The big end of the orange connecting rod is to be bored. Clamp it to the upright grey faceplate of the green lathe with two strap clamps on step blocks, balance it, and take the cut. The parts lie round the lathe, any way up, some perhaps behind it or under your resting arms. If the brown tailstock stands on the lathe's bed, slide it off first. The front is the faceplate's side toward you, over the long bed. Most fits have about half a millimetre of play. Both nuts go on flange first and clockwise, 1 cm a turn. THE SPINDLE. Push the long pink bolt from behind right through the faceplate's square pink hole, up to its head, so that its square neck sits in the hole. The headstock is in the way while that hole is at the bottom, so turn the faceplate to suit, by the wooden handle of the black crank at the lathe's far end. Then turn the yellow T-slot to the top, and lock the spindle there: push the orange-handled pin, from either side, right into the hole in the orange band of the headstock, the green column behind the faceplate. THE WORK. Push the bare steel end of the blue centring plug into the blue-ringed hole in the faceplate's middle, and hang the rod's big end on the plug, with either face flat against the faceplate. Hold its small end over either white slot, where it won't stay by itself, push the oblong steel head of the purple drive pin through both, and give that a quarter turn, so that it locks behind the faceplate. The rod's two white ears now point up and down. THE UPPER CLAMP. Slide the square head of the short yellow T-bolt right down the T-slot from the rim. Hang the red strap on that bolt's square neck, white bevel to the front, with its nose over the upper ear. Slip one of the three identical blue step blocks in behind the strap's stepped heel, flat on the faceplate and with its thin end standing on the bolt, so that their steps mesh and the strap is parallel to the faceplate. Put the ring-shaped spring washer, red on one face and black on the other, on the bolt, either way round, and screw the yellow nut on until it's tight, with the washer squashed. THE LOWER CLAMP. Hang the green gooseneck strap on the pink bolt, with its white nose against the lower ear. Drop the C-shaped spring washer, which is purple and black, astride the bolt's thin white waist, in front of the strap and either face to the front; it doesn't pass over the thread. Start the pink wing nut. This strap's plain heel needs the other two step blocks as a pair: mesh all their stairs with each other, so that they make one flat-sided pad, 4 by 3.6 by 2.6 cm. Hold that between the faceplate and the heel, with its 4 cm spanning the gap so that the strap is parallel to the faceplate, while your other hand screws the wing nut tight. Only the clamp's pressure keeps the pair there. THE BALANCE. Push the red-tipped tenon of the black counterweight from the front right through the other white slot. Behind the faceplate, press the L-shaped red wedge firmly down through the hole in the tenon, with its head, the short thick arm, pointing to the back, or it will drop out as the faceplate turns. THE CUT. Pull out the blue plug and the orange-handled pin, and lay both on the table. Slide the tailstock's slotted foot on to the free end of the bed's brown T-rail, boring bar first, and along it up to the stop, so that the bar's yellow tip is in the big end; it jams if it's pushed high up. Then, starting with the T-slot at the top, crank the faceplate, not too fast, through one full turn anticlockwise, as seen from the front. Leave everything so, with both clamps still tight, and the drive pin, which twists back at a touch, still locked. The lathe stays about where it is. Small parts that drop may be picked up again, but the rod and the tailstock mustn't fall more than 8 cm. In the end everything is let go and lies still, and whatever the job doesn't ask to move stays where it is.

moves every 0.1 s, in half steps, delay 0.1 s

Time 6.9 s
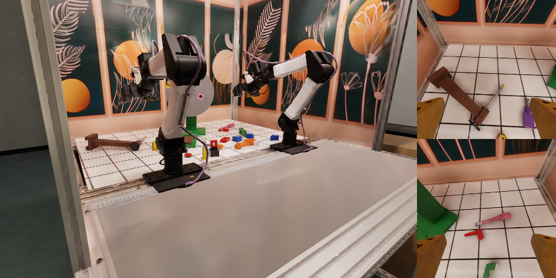C515 R544527586448552568582510556093 L422523505450551570581499558093

R516460401463482460500 L578466459451520471500
R520458402462482458500 L583470452447520470500
R526464407459484455500 L586474447446520468500
R530478416461486454500 L582486442447518470500
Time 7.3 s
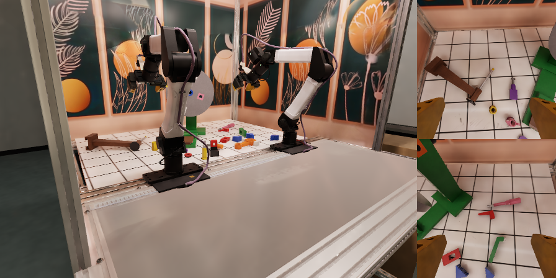C515 R542517573449568552576508564093 L431513503463568563586500550093

R533488426464490458500 L574494442452516473500
R533494436470492462500 L564502444457512476500
R531498451478496471500 L548506455466508482500
R527496460481496476500 L541502460473508484500
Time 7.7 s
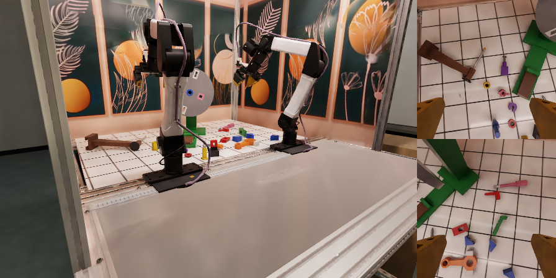C515 R543512564458583537573507568093 L440510499475583551590500544093

R524494465484498479500 L538500463478506487500
R517490471485498483500 L536494470481506488500
R515490471488498485500 L533492475483506490500
R516490473488500486500 L529492476485504489500
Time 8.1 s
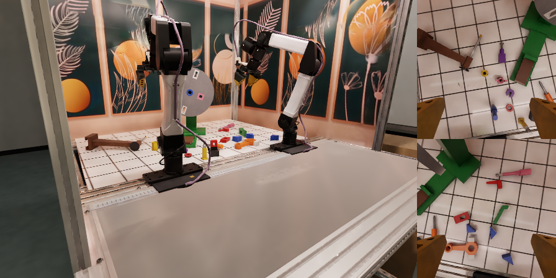C515 R544511560464588530572506570093 L444510496480588543591501540093

R514490474488498486500 L529494476485504489500
R512488474489500488500 L529492476485504489500
R513490478491500490500 L526494479487502491500
R513494480494500491500 L520496480492500492500
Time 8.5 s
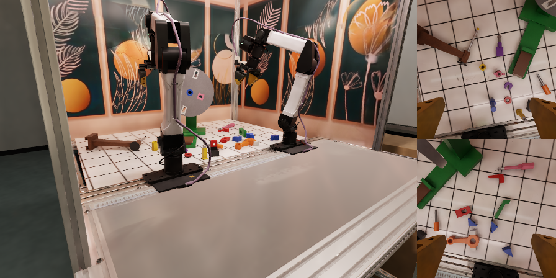C515 R544510558468591525571506570093 L446509494484591538592500538093

R513496484494502493500 L516498483494500493500
R512496489497502495500 L513496486495500495500
R510494491 L514496488497500495500
R508494492 L512494489
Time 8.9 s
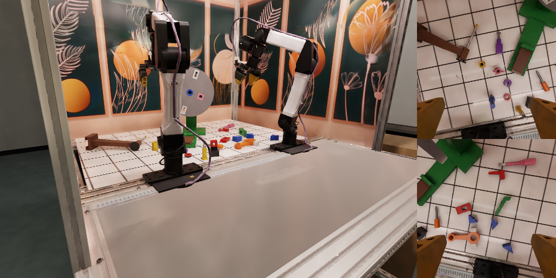C515 R545510557469592524571506570093 L447509493485592536592500538093

R506494492 L510496491
R505498497 L507496494
R504500499 L503500497
hold
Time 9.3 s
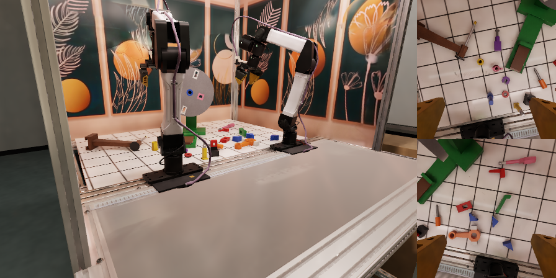C515 R546509556470592523571506570093 L448508492487593535592499538093

hold
hold
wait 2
R494512524496512501487
R488526549490526502487
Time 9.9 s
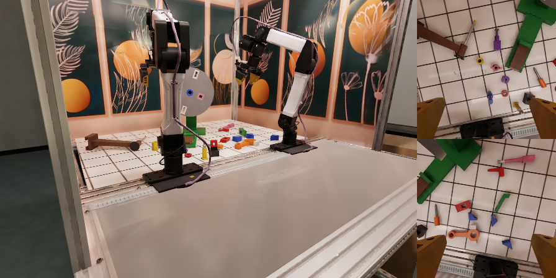C515 R546510556471593523572505569090 L448508492487593535592499538093

R483540570486538503480
R478546584485546506487
R479530563492534510492
R479530563493534512486
